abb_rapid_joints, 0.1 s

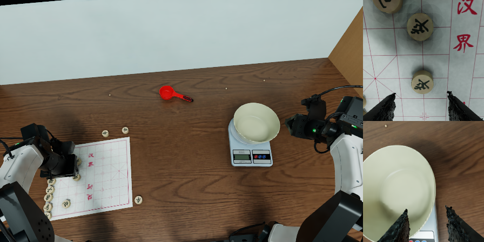R joints -35 84 62 -35 -29 -15, 338 -399 178, 67 12 -74, -13 -95 -27, 32. L joints 22 98 62 -48 1 22, 294 368 65, 10 3 -99, 1 -100 -3, 39. Camera 23 -15 813, 50 -3 -87, -10 -99 -2
T_ROB_R: MoveAbsJ [-35.3,84.5,62.0,-35.4,-29.4,-14.9], vmax, fine, tool0;
T_ROB_R: g_MoveTo 32.1;
T_ROB_L: MoveAbsJ [22.1,98.3,62.2,-47.7,1.3,22.0], vmax, fine, tool0;
T_ROB_L: g_MoveTo 38.8;

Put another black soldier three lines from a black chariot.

T_ROB_R: g_MoveTo 32.4;
T_ROB_L: MoveAbsJ [16.6,102.7,73.0,-52.4,0.5,16.0], vmax, fine, tool0;
T_ROB_L: g_MoveTo 39.6;
